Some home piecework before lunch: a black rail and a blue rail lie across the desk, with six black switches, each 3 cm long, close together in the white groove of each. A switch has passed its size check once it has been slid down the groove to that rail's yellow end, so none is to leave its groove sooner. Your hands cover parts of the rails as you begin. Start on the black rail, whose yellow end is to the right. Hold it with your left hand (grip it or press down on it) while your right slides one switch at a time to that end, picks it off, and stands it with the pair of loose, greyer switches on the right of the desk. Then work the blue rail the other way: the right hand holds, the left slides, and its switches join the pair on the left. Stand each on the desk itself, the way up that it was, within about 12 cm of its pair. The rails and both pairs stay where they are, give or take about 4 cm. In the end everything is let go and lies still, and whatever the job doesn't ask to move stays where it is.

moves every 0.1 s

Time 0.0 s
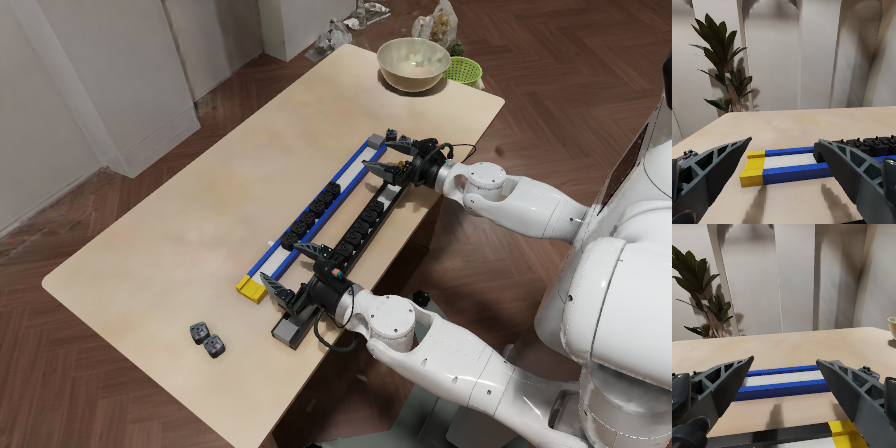C552 R522678442419511558559508580085e640656357 L472680365422513562563502578084e585655280

R500501498501497498466 L501501496498501497467
R500501496501493495466 L503501491497502493467
R501501494502489492479 L504501483495504489479
R503500494504486490500 L506502478494505486500
R503501494504485489500 L506500475493505485500
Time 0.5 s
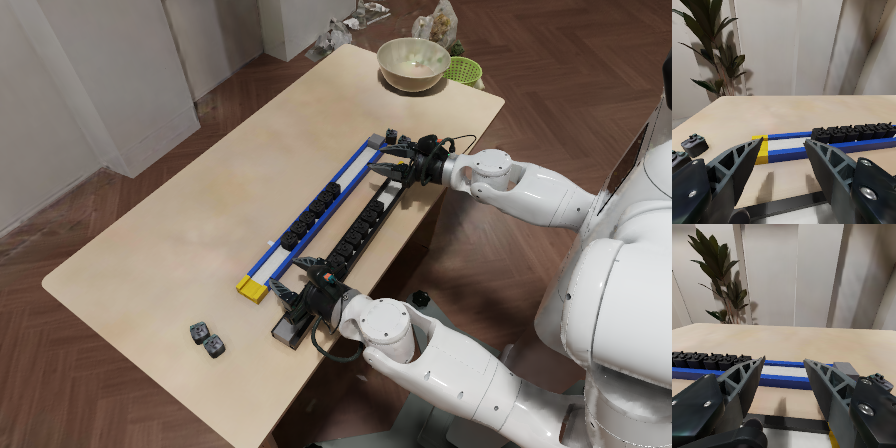C552 R522679439412521544544499590052e645656364 L475682359431532565568496574052e585654274

R503501494504485489500 L506500476492506485500
R502500494504485489500 L505499476493506485500
R502499495504484489500 L504500476493506485500
R502498495505484490500 L503499476490500488500
R502499495505485490500 L502498477488495490500
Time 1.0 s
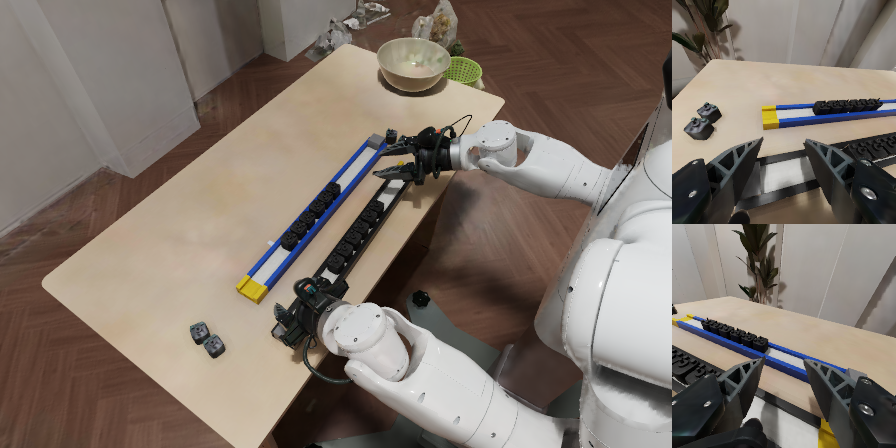C552 R523681434409537520516488598052e652653380 L479684347448560561569488571052e579653266

R501500494504484489500 L504498481488493491500
R500499494504484489500 L503498481487493491500
R501499496505485490500 L505498482487493491500
R501500495505484489500 L509504474482494488500e424468436
R502501496505484489500 L513507469478493486500e422465449
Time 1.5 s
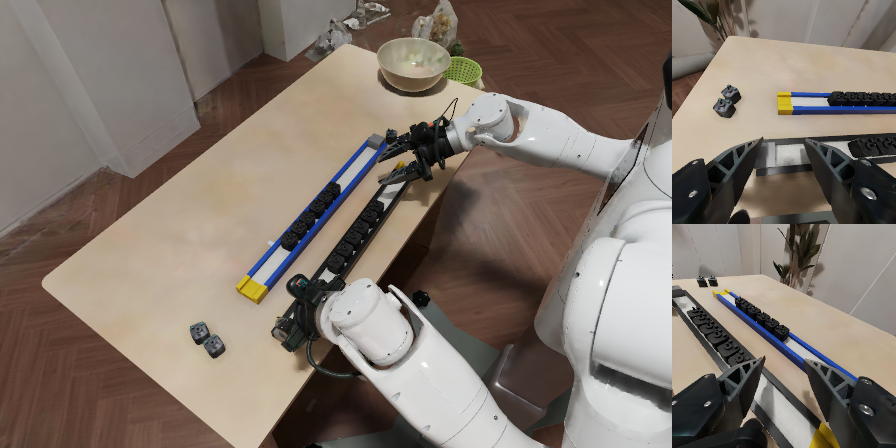C552 R524682429415552498488483598052e652648396 L479682341449572547560490580052e567650257

R501499498505485489500 L514508465476492484500e427468466
R501500497504485489500 L512506471480494488500e442472476
R500498497505485490500 L508504478485497492500e456475481
R500499498505485490500 L503500488492500497500e470479486
R500499497504485489500 L499498498
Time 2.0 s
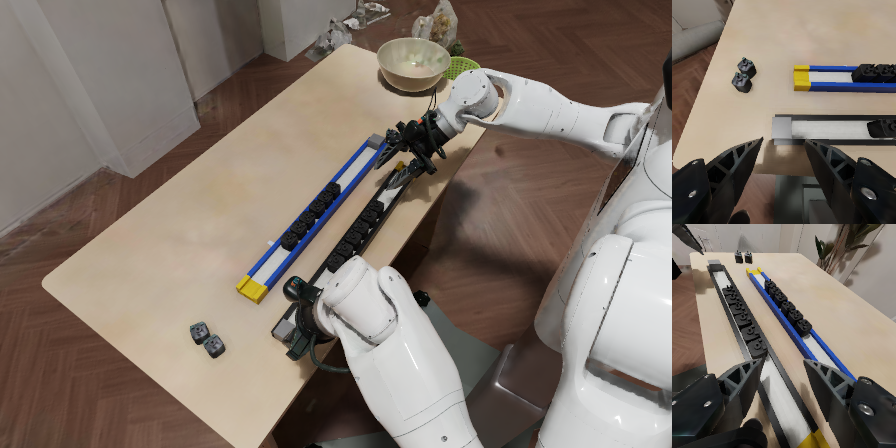C552 R526684424432570477454484588052e645640413 L482684332458587526553500585052e546639246

R500498498504485489500 L500499501
R499497498505485490500 Le486486491
R499497498505485491500 Le481481489
R499497497504485490500
R497497501503491494500
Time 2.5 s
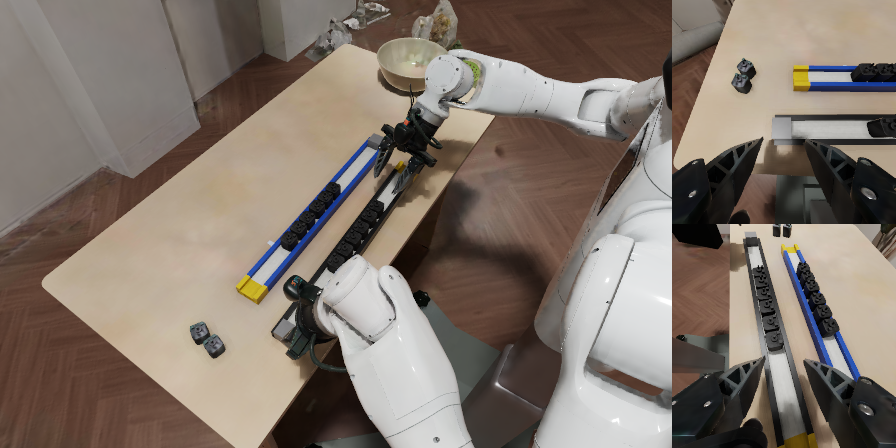C552 R527685421455583467431491571052e633633423 L482684332458587527553500585052e542635244

R495496500503492496500 Le483481491
R500500495503488493500 Le479476489
R498498496502490494500e481484512 L499500497
R496497497502491494500e479481513
R500499499504489492500
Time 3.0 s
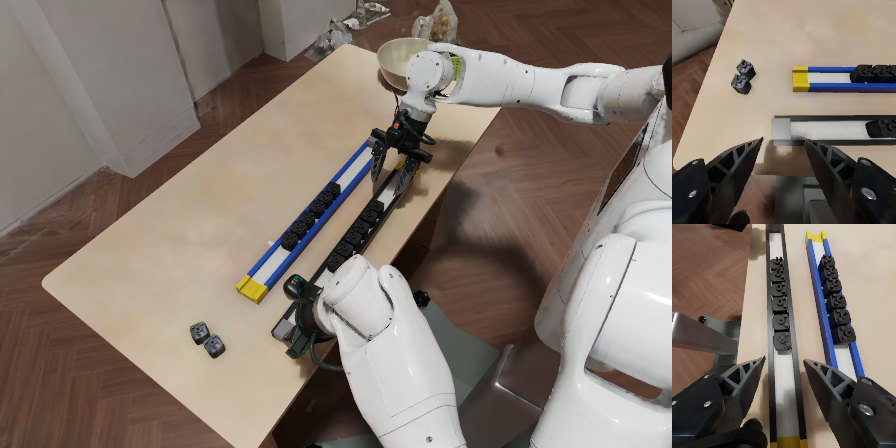C552 R528686418472588463418498557052e624628428 L482684332458587527553500585052e538631242

R498497499503491494500 Le486483494
R495496499501496498500 Le487485495
R497498500e497493504 L498499499
Re501494504
R501499503
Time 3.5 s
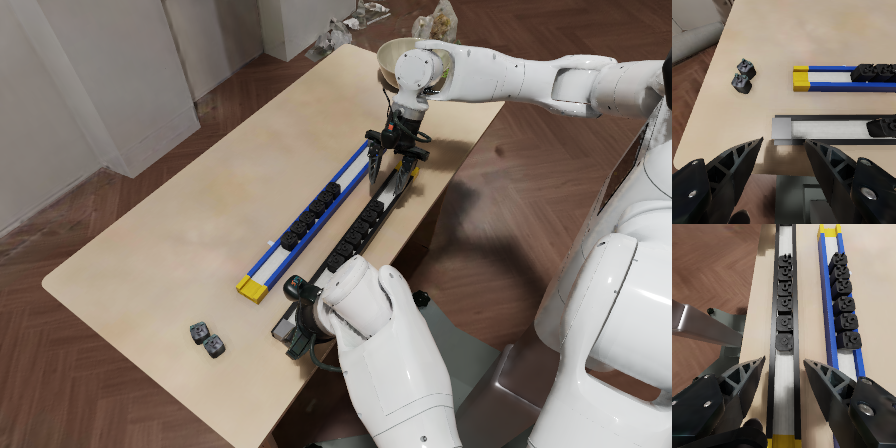C552 R528685417477590463415500553052e620624429 L482684332458587527553500585052e535627241

R500499502
hold
hold
hold
hold
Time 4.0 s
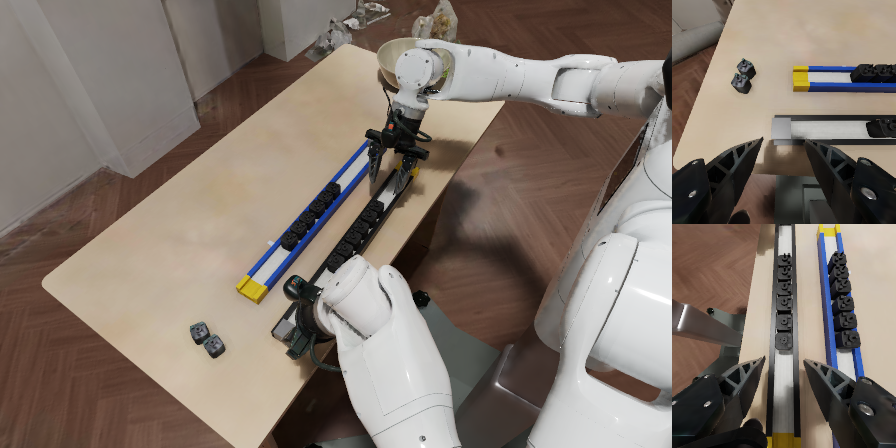C552 R528685418477590463415500553052e620624429 L482684332458587527553500585052e535627241

hold
R497506495 L496510503
R494512490 L492517505
R494515487 L493518505
R497510491e497496502 L496509503
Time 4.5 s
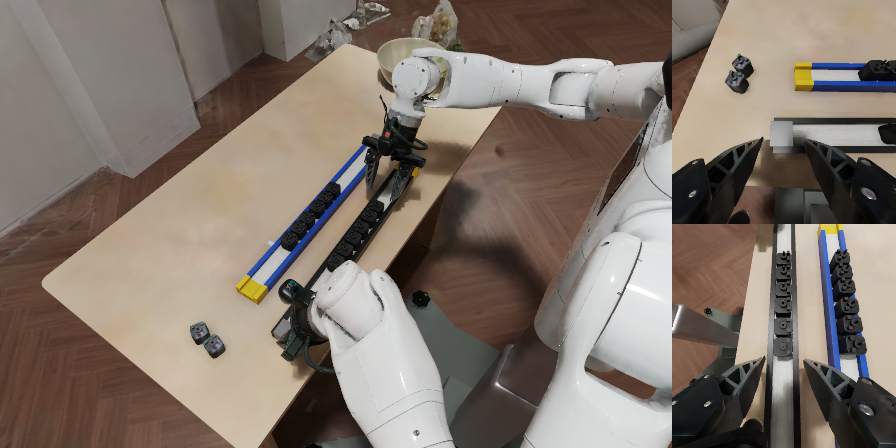C552 R526689414477590463415500553052e618625428 L480689333458587527553500585052e534629243

R498508494e498493504 L497508503e494498503
R498506499 L496508504e493498503
R497506497 L495508502
R497506495 L495507502
R497506494 L497507503
